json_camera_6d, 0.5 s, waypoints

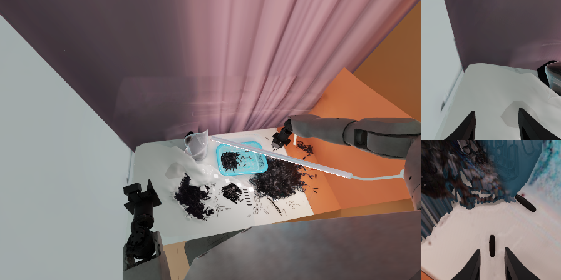R 437 51 996, -14 70 70, -72 -56 41, 22. L -256 173 576, -32 -55 77, 94 -29 18, 39. Base. Head -26 58. Camera 914, 1 -52 -85
{"right": {"position": [0.437, 0.051, 0.996], "rotation": [-0.682, 0.445, -0.580, -0.717, -0.560, 0.415], "gripper": 0.022}, "left": {"position": [-0.256, 0.173, 0.576], "rotation": [-0.122, -0.784, -0.609, 0.940, -0.288, 0.182], "gripper": 0.039}, "base": [0.000, 0.000, 0.000], "head": [-0.454, 1.006]}

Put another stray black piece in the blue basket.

{"right": {"position": [0.442, 0.051, 1.000], "rotation": [-0.682, 0.445, -0.580, -0.717, -0.560, 0.415], "gripper": 0.022}, "left": {"position": [-0.256, 0.173, 0.576], "rotation": [-0.117, -0.782, -0.613, 0.941, -0.285, 0.185], "gripper": 0.040}, "base": [0.000, 0.000, 0.000], "head": [-0.454, 1.007]}
